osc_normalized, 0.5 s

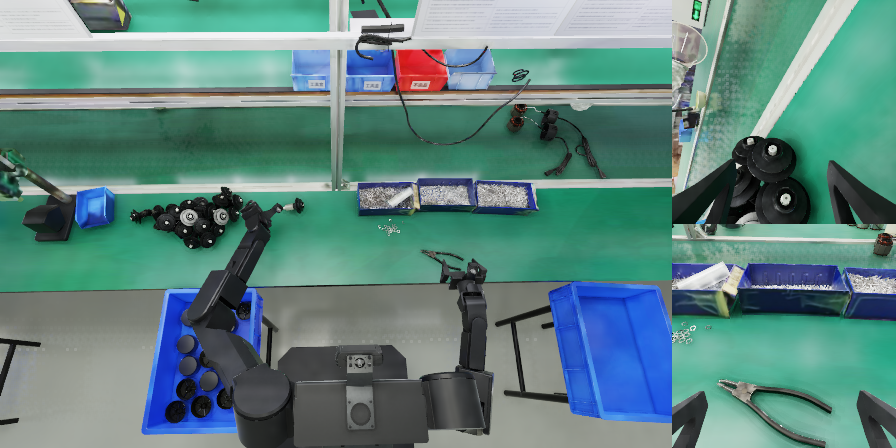R 418 -391 125, 94 0 -35, 1 -100 2, 99. L 652 340 89, 82 24 -52, -38 -45 -81, 61. Camera 65 58 1302, 39 -2 -92, -2 -100 1

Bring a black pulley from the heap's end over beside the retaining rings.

[0.000, 0.000, 0.000, 0.000, 0.000, 0.000, -0.99, 0.055, 0.108, -0.053, 0.070, -0.012, -0.031, -0.24]
